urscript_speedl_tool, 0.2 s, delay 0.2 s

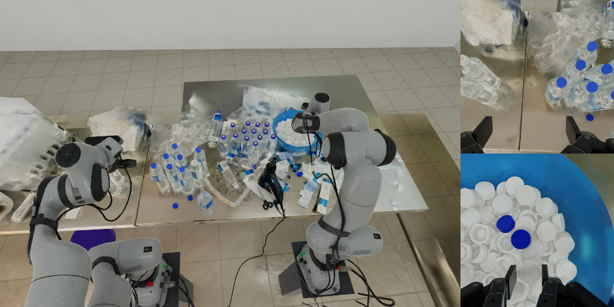R 435 1120 912, 5 98 21, 97 0 -25, 35. L -456 842 515, -4 89 45, 100 0 7, 90. Camera 1236, -1 83 56, 100 1 0

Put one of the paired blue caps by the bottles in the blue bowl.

speedl(in_tool([-0.015, -0.023, -0.068, 0.00, 0.00, 0.00]), a=5) # right
rq_move(114) # right
speedl(in_tool([0.000, 0.000, 0.000, 0.00, 0.00, 0.00]), a=5) # left
rq_move(0) # left
